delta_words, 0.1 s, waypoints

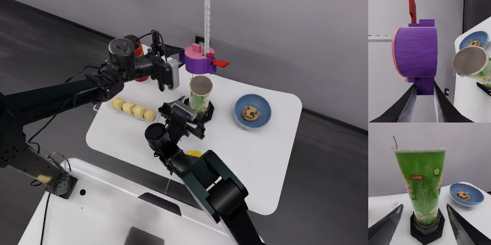R 32 789 305, 55 15 82, 83 1 -56, 87. L -2 634 397, 89 21 39, 4 84 -55, 31. Camera 912, 0 95 30, 100 0 0

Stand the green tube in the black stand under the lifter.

R left 8 up 10 near 20 cw 1 open 1 L right 4 down 2 near 4 tipaway 7 tipleft 2 close 31
